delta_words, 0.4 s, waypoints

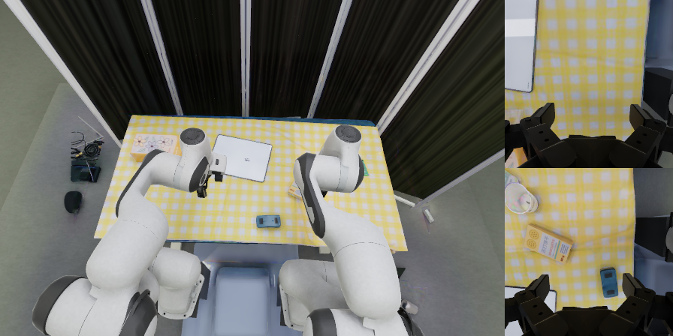R 257 922 420, -2 100 1, -11 1 -99, 85. L -164 969 434, -2 100 -1, -7 -1 -100, 85. Camera 1232, 1 89 46, 100 -2 0

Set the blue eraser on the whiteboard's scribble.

L right 134 down 83 near 39 ccw 3 tipright 1
